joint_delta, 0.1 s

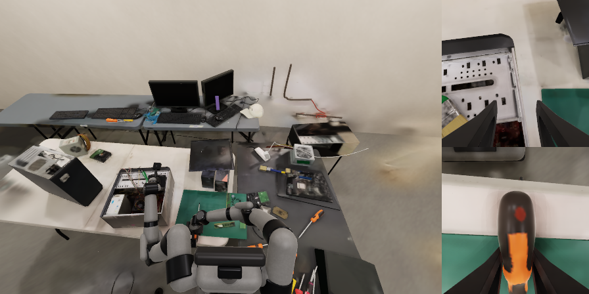R joints -43 -15 -98 -63 -42 -3 -63, 274 190 19, 0 -1 -100, 2 100 -1, 28. L joints 0 33 26 -120 9 73 -36, 524 401 246, 70 -7 -71, -9 -100 0, 39. Camera -115 14 1223, 68 2 -73, 1 -100 -2

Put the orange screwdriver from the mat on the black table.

R500500500500500500500472 L500500500500500500500501
